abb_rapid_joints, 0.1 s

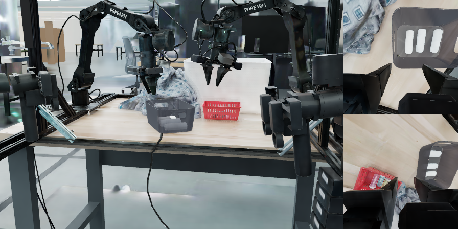R joints 19 102 87 -65 0 -102, -105 -107 156, -5 16 -99, -47 87 16, 33. L joints -18 105 84 -63 1 -48, -133 118 124, -4 -9 -99, -89 -45 8, 63. Camera -1329 -149 316, 96 15 -22, 16 -99 0
T_ROB_R: MoveAbsJ [18.7,101.6,86.8,-65.5,-0.3,-101.8], vmax, fine, tool0;
T_ROB_R: g_MoveTo 32.7;
T_ROB_L: MoveAbsJ [-18.3,105.2,84.4,-63.0,1.2,-48.0], vmax, fine, tool0;
T_ROB_L: g_MoveTo 63.3;

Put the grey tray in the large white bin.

T_ROB_R: MoveAbsJ [18.6,117.2,103.9,-69.0,-0.7,-101.9], vmax, fine, tool0;
T_ROB_R: g_MoveTo 33.5;
T_ROB_L: MoveAbsJ [-18.1,88.3,71.7,-64.0,1.2,-47.8], vmax, fine, tool0;
T_ROB_L: g_MoveTo 77.3;
